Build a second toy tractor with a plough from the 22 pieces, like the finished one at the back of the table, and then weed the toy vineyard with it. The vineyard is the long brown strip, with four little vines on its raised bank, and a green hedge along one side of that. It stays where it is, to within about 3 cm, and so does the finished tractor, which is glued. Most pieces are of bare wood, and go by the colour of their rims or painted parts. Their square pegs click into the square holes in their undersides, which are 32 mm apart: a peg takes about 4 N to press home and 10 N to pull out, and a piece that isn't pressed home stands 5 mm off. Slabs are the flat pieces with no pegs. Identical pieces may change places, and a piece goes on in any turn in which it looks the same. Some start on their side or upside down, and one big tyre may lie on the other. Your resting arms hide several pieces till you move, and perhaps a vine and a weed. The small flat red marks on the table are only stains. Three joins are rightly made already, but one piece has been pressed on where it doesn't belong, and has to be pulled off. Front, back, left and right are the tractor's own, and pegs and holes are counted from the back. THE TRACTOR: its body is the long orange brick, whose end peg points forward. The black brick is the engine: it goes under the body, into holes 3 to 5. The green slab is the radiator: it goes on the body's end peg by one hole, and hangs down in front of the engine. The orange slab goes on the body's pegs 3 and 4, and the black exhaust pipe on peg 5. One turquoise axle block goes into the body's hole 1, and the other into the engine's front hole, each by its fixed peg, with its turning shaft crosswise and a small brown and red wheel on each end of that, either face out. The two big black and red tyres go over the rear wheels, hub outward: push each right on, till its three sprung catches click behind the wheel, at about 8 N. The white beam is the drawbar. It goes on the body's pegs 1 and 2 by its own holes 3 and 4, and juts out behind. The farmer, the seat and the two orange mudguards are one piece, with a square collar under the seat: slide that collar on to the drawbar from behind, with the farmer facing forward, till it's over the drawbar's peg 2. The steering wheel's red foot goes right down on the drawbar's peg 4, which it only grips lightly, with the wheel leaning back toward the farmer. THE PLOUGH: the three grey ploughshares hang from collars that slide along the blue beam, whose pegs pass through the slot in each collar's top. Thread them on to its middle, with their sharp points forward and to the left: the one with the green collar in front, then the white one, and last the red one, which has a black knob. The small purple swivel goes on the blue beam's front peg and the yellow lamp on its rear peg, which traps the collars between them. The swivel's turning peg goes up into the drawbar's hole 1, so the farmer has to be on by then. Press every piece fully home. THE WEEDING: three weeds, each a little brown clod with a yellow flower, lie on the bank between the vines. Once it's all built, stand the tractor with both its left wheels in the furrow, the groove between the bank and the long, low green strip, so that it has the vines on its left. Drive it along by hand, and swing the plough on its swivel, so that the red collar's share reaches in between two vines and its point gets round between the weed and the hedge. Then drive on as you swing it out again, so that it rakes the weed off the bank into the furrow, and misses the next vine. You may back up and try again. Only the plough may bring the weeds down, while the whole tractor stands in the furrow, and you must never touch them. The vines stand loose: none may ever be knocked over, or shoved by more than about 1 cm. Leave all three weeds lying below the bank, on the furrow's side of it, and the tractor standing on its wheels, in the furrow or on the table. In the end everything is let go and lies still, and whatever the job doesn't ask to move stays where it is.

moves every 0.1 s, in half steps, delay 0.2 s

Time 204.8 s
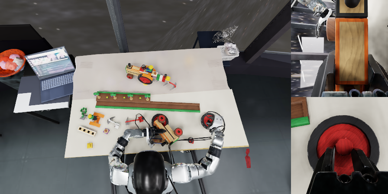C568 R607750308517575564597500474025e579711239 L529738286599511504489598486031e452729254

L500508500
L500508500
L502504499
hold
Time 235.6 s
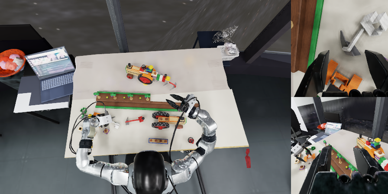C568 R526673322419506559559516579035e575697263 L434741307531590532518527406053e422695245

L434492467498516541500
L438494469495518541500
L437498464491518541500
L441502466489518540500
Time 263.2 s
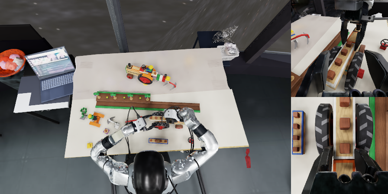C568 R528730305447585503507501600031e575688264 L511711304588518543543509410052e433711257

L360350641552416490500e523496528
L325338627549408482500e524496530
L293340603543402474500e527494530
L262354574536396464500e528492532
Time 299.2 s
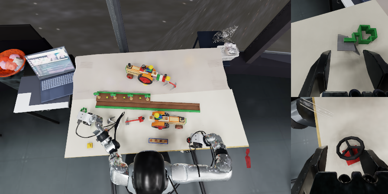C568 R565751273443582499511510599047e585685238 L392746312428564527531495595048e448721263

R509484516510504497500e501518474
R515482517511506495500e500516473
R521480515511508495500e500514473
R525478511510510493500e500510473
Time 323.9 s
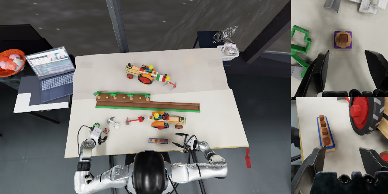C568 R540744279411533532533499594053e584695239 L428751286528581551589497455053e423701220

R501506492 L492492506
R501504494 L494496505
R502504496 L496498501
hold
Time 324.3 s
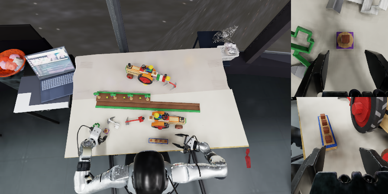C568 R540745277411534531534501594053e584695239 L427750286527581552589498455053e423701220

hold
hold
hold
L504506505509502496500
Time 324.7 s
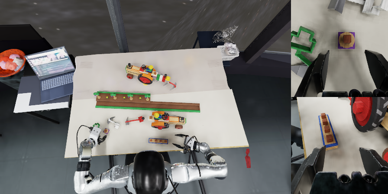C568 R541745277411534531534501594053e584695239 L426750287527581552590499455053e423701220

L508510511519502489500
L511518515517502490500
L511520515511502495500
L511518515506502498500
L507516510
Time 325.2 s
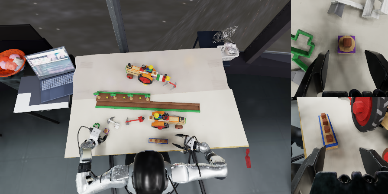C568 R541745277411534531534501594053e584695239 L427751289531575559589498455053e424704218

L506516508
L506516508
L509516509
L509516509
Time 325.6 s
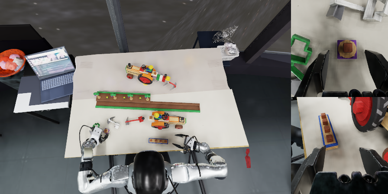C568 R541745277411534531534501594053e584695239 L428754291532573560589499454053e424706220

L506512505
L504508502499500498464
L503504500499500498464
L504502502500500497478
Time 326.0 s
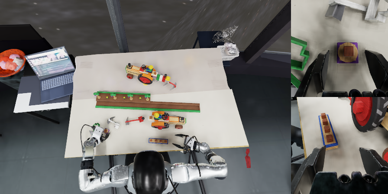C568 R541745277411534531534501594053e584695239 L429756292532573560589499454046e425708221

L504502502500500497488
L504502502502500499488
L504502499500500500488
hold
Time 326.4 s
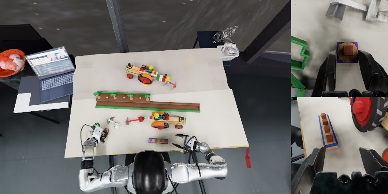C568 R541745277411534531534501594053e584695239 L429756292532573560589499454030e425708221

L503502498
hold
hold
L502482499
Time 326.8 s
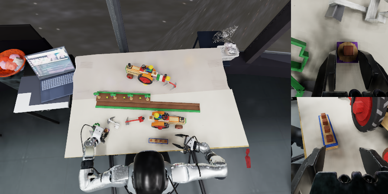C568 R541745277411534531534501594053e584695239 L429756292532573560589499454030e425708221

L500464497
L519438509501502494490
L539422523506502488490
L559422524505504484490
L570424518504506482490
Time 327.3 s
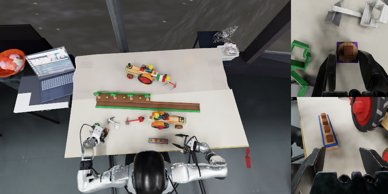C568 R541745277411534531534501594053e584695239 L431750292533573559589497454030e424705221

L574434510501510482490
L576444502500510483490
L573452499500510483490
L576458496500514483490
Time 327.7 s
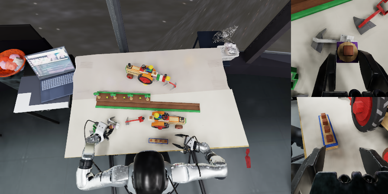C568 R541745277411534531534501594053e584695239 L443738295543568559586489450030e423704224

L580464494500516483490e505520531
L581468493500516483490e506524535
L553482491497510490490
L553486488497514490490
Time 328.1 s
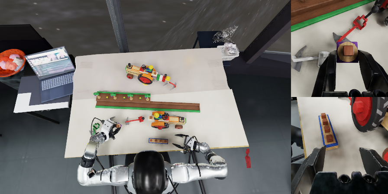C568 R541745277411534531534501594053e584695239 L457730295554562556580481443030e423705229

L564482493499516486490
L582476494501522482490
L557486493498514487490
L557488493497516490490
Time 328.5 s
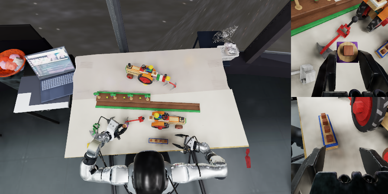C568 R541745277411534531534501594053e584695239 L468727294563558551573476436030e424708234

L566484496501520487490
L584478496501524484490
L555490494499516488490
L556490492499518491490
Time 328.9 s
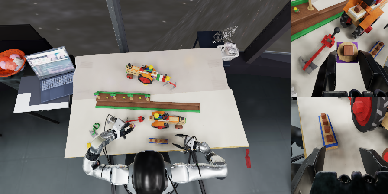C568 R541745277411534531534501594053e584695239 L479724294573552544564472428030e425710240

L564486493501522492490
L583478492503528490490
L552492494498518494490
L553496488499518498490
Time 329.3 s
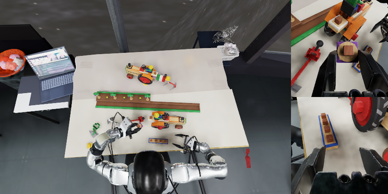C568 R541745277411534531534501594053e584695239 L491721293581547536553470420030e429712248

L562496487502522499490
L581488483503528498490
L579500480502528503490
L577508476504528509490
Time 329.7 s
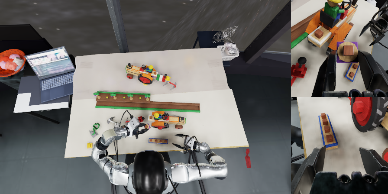C568 R541745277411534531534501594053e584695239 L502719291586545525541471413030e434713256

L568512478503526510490
L564522476506524515490
L564530473509526519490e546484543
L550526476509522516490e535482534
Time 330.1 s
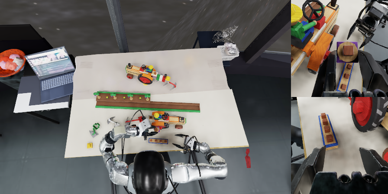C568 R541745277411534531534501594053e584695239 L516719286587547511526474407030e442713266

L545536477511520519490
L548546470514522522490
L535534480513518518490
L521546482515516521490
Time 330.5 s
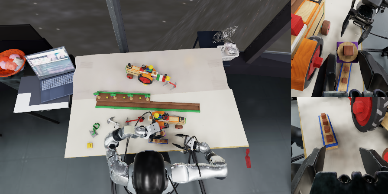C568 R541745277411534531534501594053e584695239 L525725281583556501514481403030e449711271

L519552481518518521490
L518542484516516518490
L509538489515514517490
L505536489513512515490e509486509
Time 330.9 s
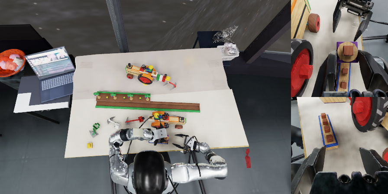C568 R541745277411534531534501594053e584695239 L529733276575566497504490401030e456711274

L505536489514514512490e509488509
L507528490511512509490
L505518496509508506490
L504514502507504503490
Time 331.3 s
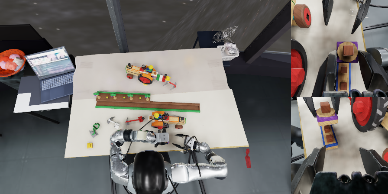C568 R541745277411534531534501594053e584695239 L530741274569573496497496400030e458710275

L505512504
L508510504
L505512504
L504512505
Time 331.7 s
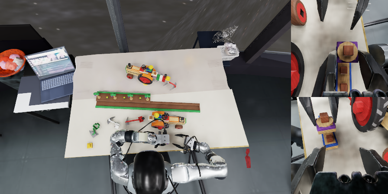C568 R541745277411534531534501594053e584695239 L530744273567574495495499400030e458711275

L504514505
L504508505
L505500504
L505496504
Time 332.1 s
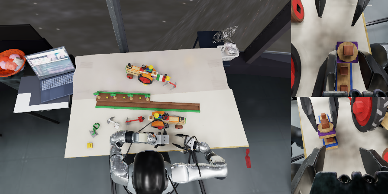C568 R541745277411534531534501594053e584695239 L530747273567574496495499400030e458712274

L505496504
L505496504
L505496504
L504496505
L502496503
L501498502
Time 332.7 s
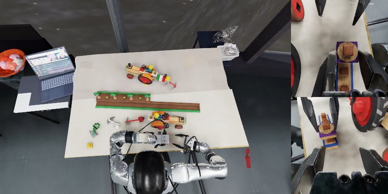C568 R541745277411534531534501594053e584695239 L530747273567574496495499400030e458712274

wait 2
L501498502
L504500502500502500490
L501504502
L501508502
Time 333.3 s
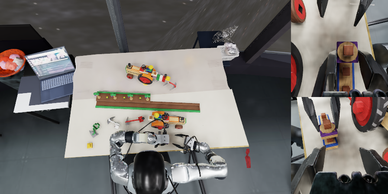C568 R541745277411534531534501594053e584695239 L530747273567574496495500400030e458711274

L502506499
L500508500
L499506498
L499504498
